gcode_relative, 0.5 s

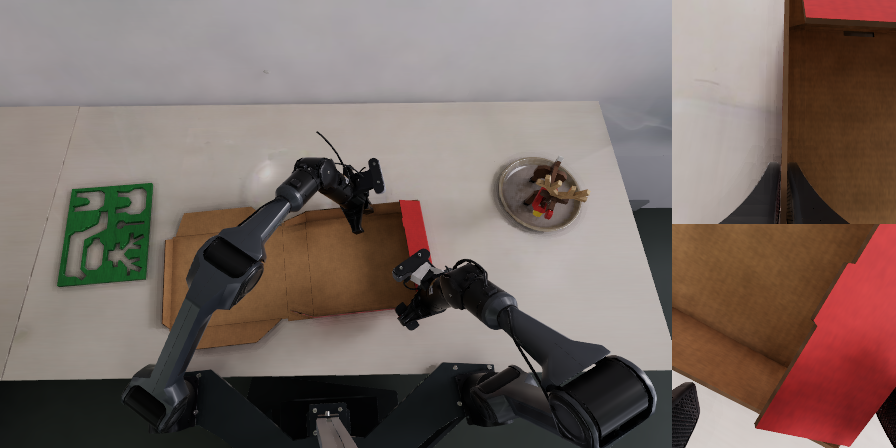R 185 -200 54, 8 10 -99, 57 -82 -4, 100. L 410 -97 37, 1 -52 -85, -99 -9 4, 3. Camera 7 -11 956, 37 -1 -93, -2 -100 0

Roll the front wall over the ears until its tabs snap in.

T1 G91 G1 X0.0 Y-0.2 Z0.1 A0.0 B0.0 C0.0 S99.3
T2 G91 G1 X0.1 Y0.0 Z0.8 A-0.1 B-0.4 C0.0 S0.0
